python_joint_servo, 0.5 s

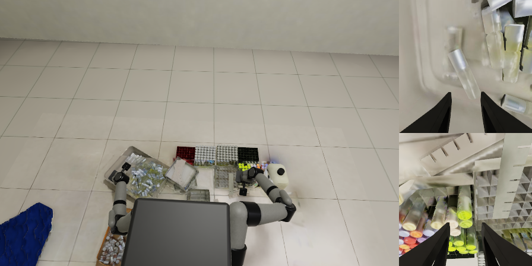R joints -35 55 -55 -87 -84 -38 -31, 438 -284 109, 26 -2 -97, 10 99 1, 35. L joints 4 40 8 -87 -25 47 -48, 407 513 55, 24 18 -95, -39 -88 -26, 33. Camera -159 -18 1471, 57 2 -82, 5 -100 2
right.servo_j([-0.615, 0.953, -0.953, -1.520, -1.471, -0.664, -0.538])
right.gripper.move(0.035)
left.servo_j([0.062, 0.694, 0.145, -1.512, -0.443, 0.815, -0.836])
left.gripper.move(0.033)

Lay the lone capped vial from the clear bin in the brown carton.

left.servo_j([0.031, 0.660, 0.135, -1.428, -0.452, 0.755, -0.816])
left.gripper.move(0.039)
